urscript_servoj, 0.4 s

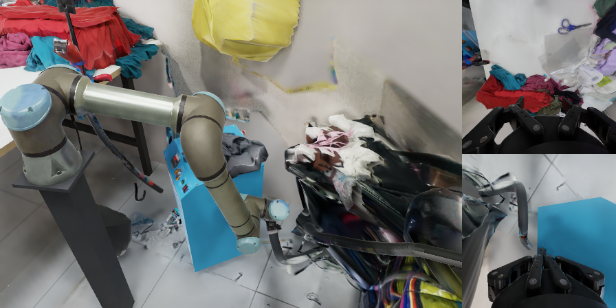R joints 4 11 58 -146 -53 -110, 339 -853 -508, 59 23 -78, -36 93 0, 0. L joints 72 -126 111 -103 -83 -14, 374 323 426, 48 -2 -88, 3 100 -1, 87. Camera -635 -864 652, 75 11 -65, 13 -99 -1
servoj([0.0679, 0.1887, 1.0133, -2.5563, -0.9256, -1.9254]) # right
rq_move(254) # right
servoj([1.2592, -2.2077, 1.9395, -1.8002, -1.4499, -0.2456]) # left
rq_move(1) # left

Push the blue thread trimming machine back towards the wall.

servoj([0.0877, 0.1809, 0.9989, -2.5355, -0.9222, -1.9201]) # right
rq_move(255) # right
